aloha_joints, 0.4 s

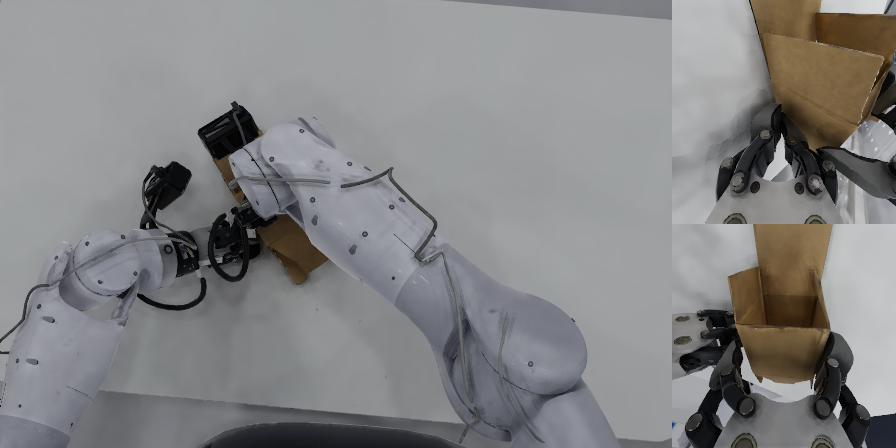R joints -26 -102 14 -39 -31 14 72, 419 98 64, 1 9 -100, 60 -80 -7, 95. L joints 80 -71 -75 -78 13 7 -53, 386 126 15, 33 -69 -64, 28 -58 77, 0. Camera 214 1 1211, 16 1 -99, 7 -100 0
[1.404, -1.237, -1.311, -1.354, 0.223, 0.124, -0.919, 0.00, -0.458, -1.783, 0.250, -0.688, -0.541, 0.248, 1.251, 0.88]

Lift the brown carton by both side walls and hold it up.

[1.548, -1.124, -1.406, -1.575, 0.155, 0.182, -0.979, 0.00, -0.451, -1.837, 0.247, -0.556, -0.540, 0.160, 1.208, 0.51]
